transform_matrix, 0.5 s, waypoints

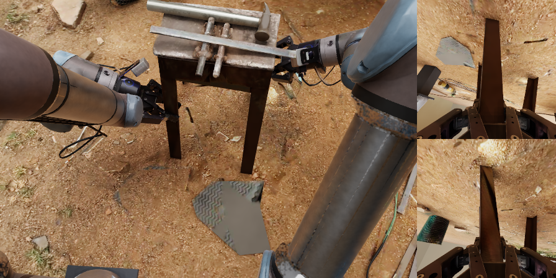R 655 -113 -219, 12 86 -50, -98 4 -17, 40. L 484 129 -212, -11 -87 -47, 98 -2 -20, 42. Camera 80 3 529, 40 4 -92, 5 -100 -2
right matrix: 0.128 -0.984 0.123 0.655 -0.509 0.041 0.860 -0.113 -0.851 -0.173 -0.496 -0.219; gripper: 0.040
left matrix: -0.169 0.979 -0.111 0.484 0.486 -0.015 -0.874 0.129 -0.857 -0.202 -0.473 -0.212; gripper: 0.042

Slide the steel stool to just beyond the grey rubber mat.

right matrix: 0.187 -0.981 0.056 0.669 -0.491 -0.044 0.870 -0.105 -0.851 -0.191 -0.490 -0.206; gripper: 0.000
left matrix: -0.214 0.976 -0.025 0.475 0.447 0.075 -0.892 0.117 -0.869 -0.202 -0.452 -0.201; gripper: 0.000
